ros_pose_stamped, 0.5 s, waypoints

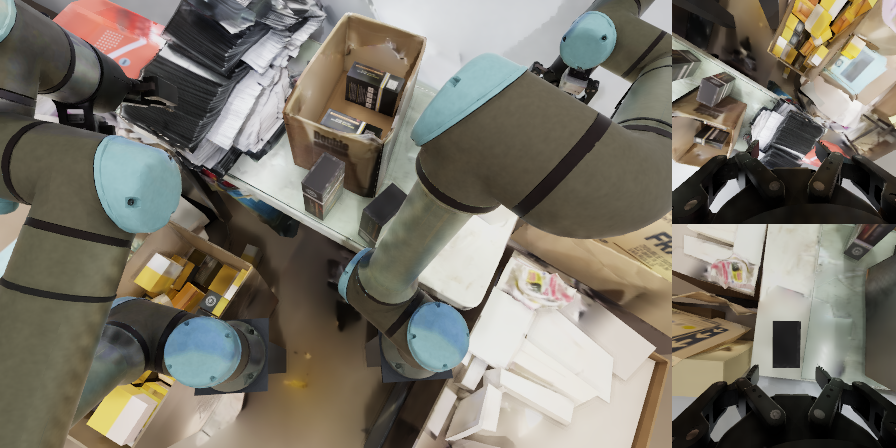R 504 -547 204, 0 -1 -100, 46 89 -1, 88. L 371 271 410, 48 0 -88, 2 100 1, 87. Camera -45 -8 871, 38 -4 -92, -6 -100 2
right_pose: {position: {x: 0.5039, y: -0.5468, z: 0.2039}, orientation: {x: 0.236, y: 0.972, z: -0.003, w: 0.001}}
right_gripper: {position: 0.0876}
left_pose: {position: {x: 0.3714, y: 0.2707, z: 0.4100}, orientation: {x: 0.009, y: 0.969, z: 0.004, w: 0.245}}
left_gripper: {position: 0.0871}

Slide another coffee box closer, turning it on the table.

right_pose: {position: {x: 0.5045, y: -0.5470, z: 0.1345}, orientation: {x: 0.239, y: 0.971, z: -0.002, w: 0.000}}
right_gripper: {position: 0.0875}
